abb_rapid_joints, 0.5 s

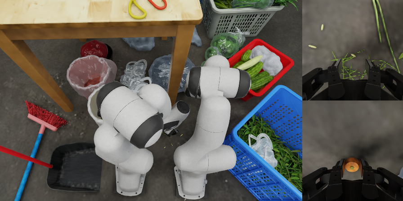R joints 4 28 -15 -137 4 180 144, 542 -300 24, 25 -16 -95, 37 93 -5, 29. L joints -19 -3 -24 -168 19 157 112, 223 -20 49, 1 20 -98, 61 77 16, 46. Camera -174 43 1146, 48 3 -88, 5 -100 0
T_ROB_R: MoveAbsJ [4.0,27.7,-14.8,-137.2,3.7,180.0,144.2], vmax, fine, tool0;
T_ROB_R: g_MoveTo 29.0;
T_ROB_L: MoveAbsJ [-18.6,-3.2,-24.5,-168.2,18.9,156.7,112.0], vmax, fine, tool0;
T_ROB_L: g_MoveTo 46.0;

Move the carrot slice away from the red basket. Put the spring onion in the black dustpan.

T_ROB_R: g_MoveTo 0.8;
T_ROB_L: MoveAbsJ [-22.3,-1.0,-21.3,-164.9,-0.8,147.4,134.3], vmax, fine, tool0;
T_ROB_L: g_MoveTo 45.7;
